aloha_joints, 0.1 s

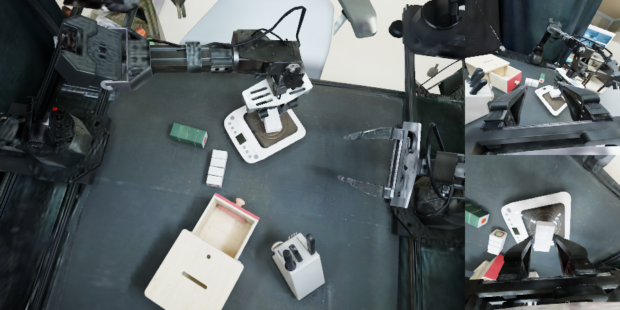R joints 15 39 -31 0 83 -103, -142 41 90, 0 -3 -100, -49 87 -2, 39. L joints -6 -49 78 -13 -25 -9, -9 180 227, -2 -100 -9, -94 -1 35, 65. Camera 178 -6 745, -29 -4 -96, -16 99 0
[-0.104, -0.861, 1.369, -0.223, -0.432, -0.150, 0.99, 0.265, 0.680, -0.548, 0.005, 1.451, -1.791, 0.59]

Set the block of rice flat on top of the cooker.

[-0.104, -0.861, 1.369, -0.223, -0.432, -0.150, 0.99, 0.264, 0.683, -0.539, 0.007, 1.427, -1.802, 0.42]
